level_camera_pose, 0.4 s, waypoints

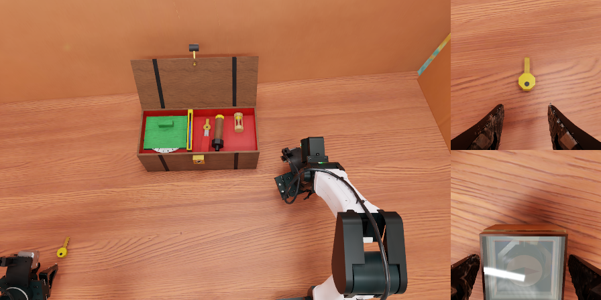R 199 878 307, -10 96 25, 93 0 36, 84. L -485 843 58, 5 76 65, 100 0 -8, 48. Camera 909, -1 90 43, 100 1 0
R550720327490596525593500536084 L379711264505576565600500492048

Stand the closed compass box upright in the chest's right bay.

R550720327490596526593500536024 L379711265506576565600500492048
